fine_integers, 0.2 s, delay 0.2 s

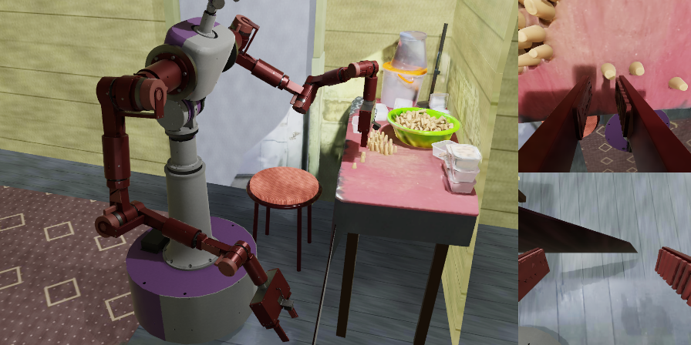R 545 -401 -275, 51 -1 -86, 0 -100 1, 92. L 640 287 62, 1 -1 -100, 0 -100 1, 21. Base. Head 47 47. Camera 793 -1375 804, -29 83 -48, 94 33 0
54488,-40058,-27494,30205,5,8327,9198,64046,28728,6187,31325,26,143,2054,0,0,0,8215,8245

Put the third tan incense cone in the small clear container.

54498,-40050,-27486,30197,-16,8337,9198,64386,28071,3272,31382,93,85,2536,0,0,3,8194,8218
